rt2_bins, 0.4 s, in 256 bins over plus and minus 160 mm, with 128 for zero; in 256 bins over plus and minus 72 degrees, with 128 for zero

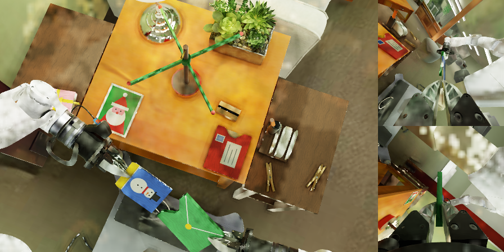R 207 -137 211, -10 98 -16, -63 6 77, 12. L 263 141 260, -23 -94 -27, -58 -9 81, 2. Camera 224 -60 1336, 20 9 -98, 39 -92 0

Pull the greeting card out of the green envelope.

0 147 107 128 120 125 114 255 131 129 108 127 135 142 255
